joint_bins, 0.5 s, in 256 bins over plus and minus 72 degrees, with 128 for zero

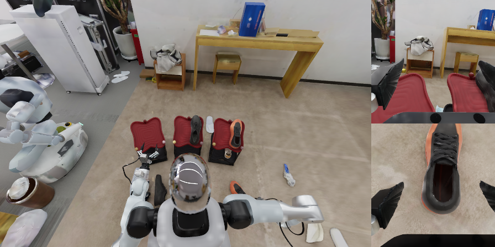R joints -75 7 -39 74 65 39 -11, 163 -533 150, 55 28 -79, 47 -88 1, 93. L joints 82 -64 -34 -124 -30 -4 0, 500 235 597, 96 -18 19, -20 -98 7, 94. Camera -128 24 1557, 64 -4 -77, -7 -100 0

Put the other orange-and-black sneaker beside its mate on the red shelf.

128 128 128 127 129 128 127 254 128 128 128 128 128 128 128 255
